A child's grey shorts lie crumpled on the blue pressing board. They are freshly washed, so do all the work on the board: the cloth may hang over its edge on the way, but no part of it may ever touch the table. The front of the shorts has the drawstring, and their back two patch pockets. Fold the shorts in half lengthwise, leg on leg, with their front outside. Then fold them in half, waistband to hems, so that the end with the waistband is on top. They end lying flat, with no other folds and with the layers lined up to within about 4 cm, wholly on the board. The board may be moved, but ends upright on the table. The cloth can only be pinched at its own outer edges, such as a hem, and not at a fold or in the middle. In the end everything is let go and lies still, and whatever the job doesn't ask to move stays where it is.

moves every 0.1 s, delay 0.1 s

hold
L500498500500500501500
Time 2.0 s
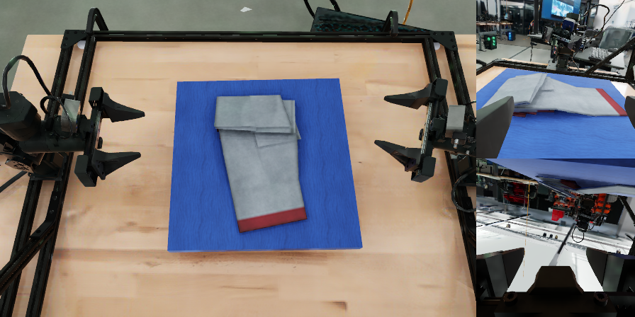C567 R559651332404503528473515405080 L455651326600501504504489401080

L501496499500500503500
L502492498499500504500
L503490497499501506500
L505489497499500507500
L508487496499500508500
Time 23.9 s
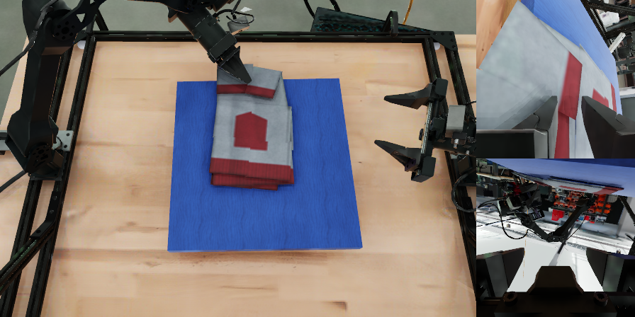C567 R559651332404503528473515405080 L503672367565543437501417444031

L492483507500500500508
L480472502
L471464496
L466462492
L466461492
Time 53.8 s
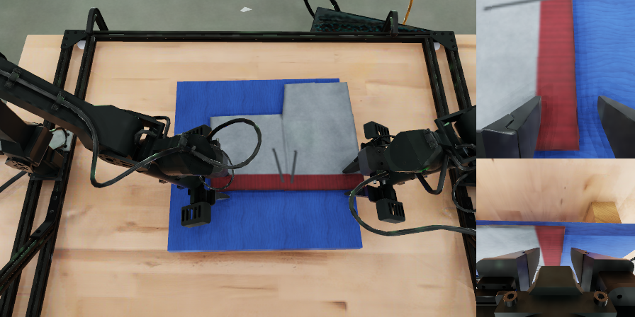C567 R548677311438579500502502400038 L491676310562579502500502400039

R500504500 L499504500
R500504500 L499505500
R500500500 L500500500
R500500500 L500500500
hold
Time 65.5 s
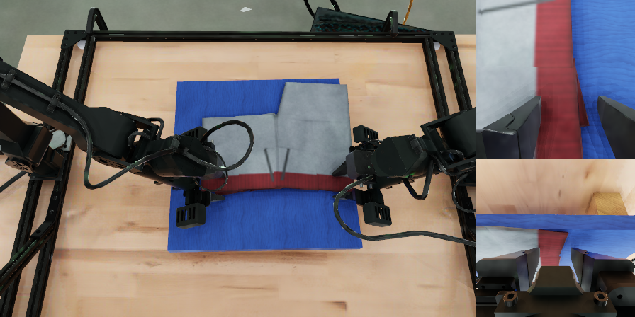C567 R542678310437578501500501400039 L489677310563578501499502400039

hold
hold
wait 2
R501502499
R501504500
R501505500
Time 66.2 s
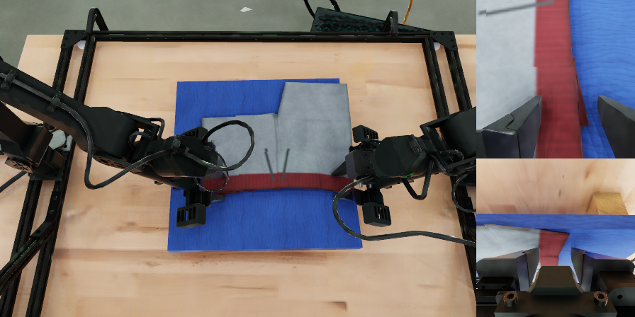C567 R542678310437578502499502400039 L489677310562578501499502400039

R500500500 L500500500
R500500500
hold
hold
R501498500 L500494500
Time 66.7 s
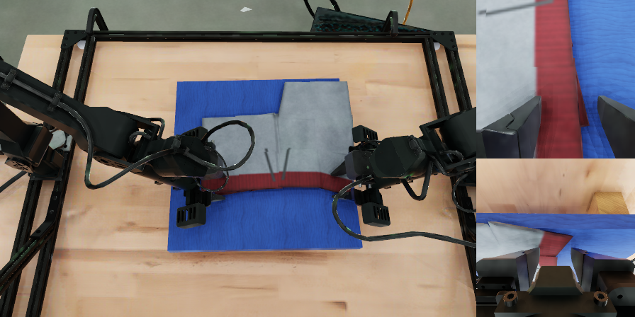C567 R542678310437578502499502400039 L489677310562578501499502400039

R501495500 L500490500
R500496500500500500461 L501492500500500499460
R500498500500500501461 L501495500500500499460
R499499500500500501473 L500499500500500500474
R500500500500500500488 L500498500500500500489
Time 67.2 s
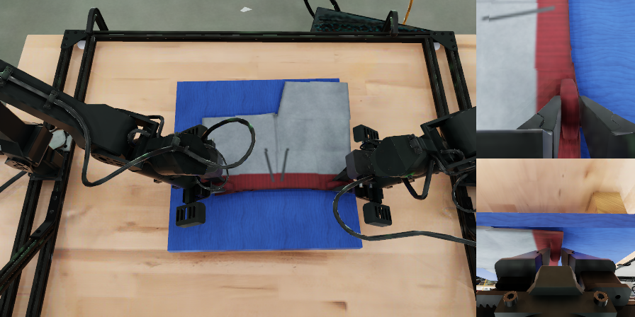C567 R543677310438578501500502400012 L489675310562579501499502400011

R500499500500500500488 L500498500500500500489
R499498499500500501488 L501498500500500499489
L501499499
hold
hold
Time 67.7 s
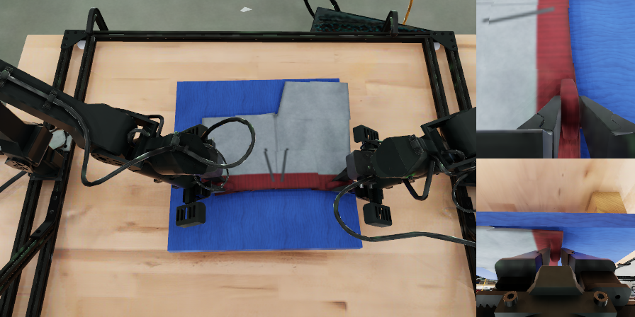C567 R543677310438578502500502400012 L489674310562578501499502400011

hold
hold
hold
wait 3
R499484505 L498487504
R499470508 L495474507
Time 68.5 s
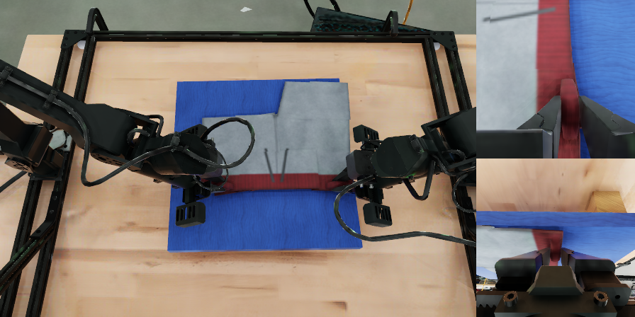C567 R542675310437578502499502400012 L488673310562578501499502400011

R497460510 L496465511
R497461510 L495466510
R497462512 L494466512
R497463513 L493465513
R496463517499499502490 L493465517500499498490
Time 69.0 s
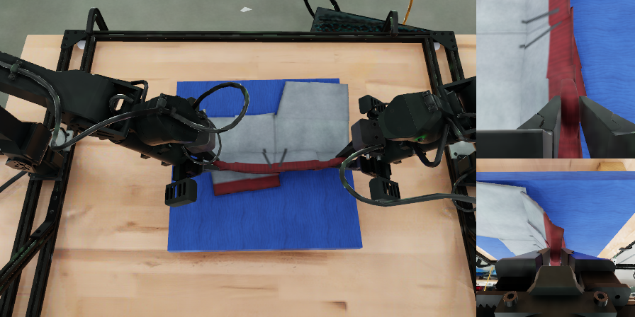C567 R540656316438578502499502400012 L486656316562578501500502400011

R495463519499499503490 L493464520
R495465521 L492463520500500497490
R496464519500499502490 L492464519
R496464514501499503490 L492463513500500497490
R496464508 L492463509
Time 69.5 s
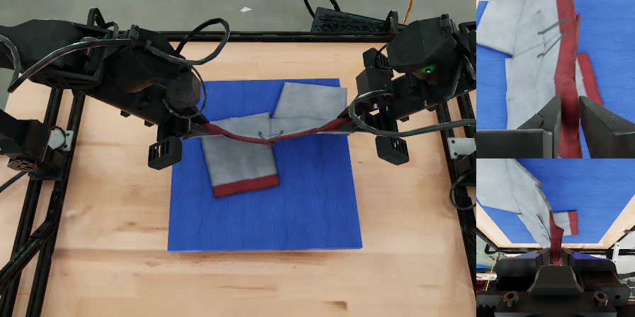C567 R538638326434575500500501400012 L483638325565576501500502400011

R497463500500499503490 L492461501500500496490
R498461497500500505490 L492460496500500495490
R498461491499500505490 L492460490500500494490
R498460488499500505490 L492460488500500494490
R499462486500500505490 L494461486500500494490
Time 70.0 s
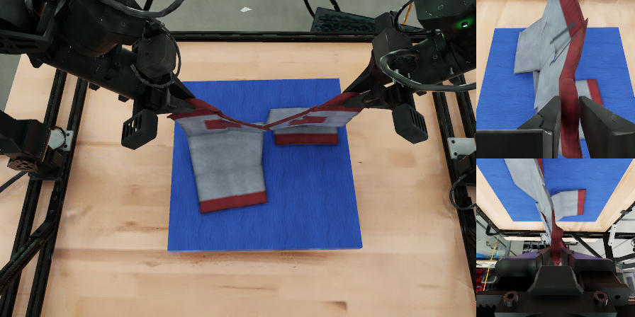C567 R536619323429570500501500400012 L479619322571570501500502400011

R499463485500500505490 L495463485500500495490
R500465481500500505490 L495464481500500495490
R500464478500500506490 L495464478500500494490
R501467475500500506490 L496466474500500494490
R501469472500500506490 L497469472500500494490
